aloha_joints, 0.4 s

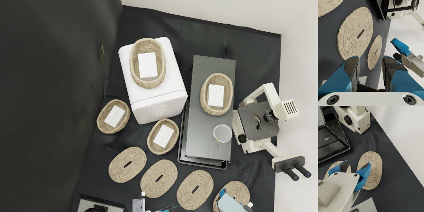R joints -35 45 -32 4 42 126, 206 -409 116, 52 -37 -77, -51 -86 7, 73. L joints -89 73 -24 -64 -29 92, 114 -132 111, 43 -80 -41, 20 -36 91, 39. Camera 306 -25 1232, 28 4 -96, 16 -99 0
[-1.550, 1.278, -0.422, -1.108, -0.501, 1.603, 0.29, -0.614, 0.793, -0.566, 0.073, 0.734, 2.196, 0.55]

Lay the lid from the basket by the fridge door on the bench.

done
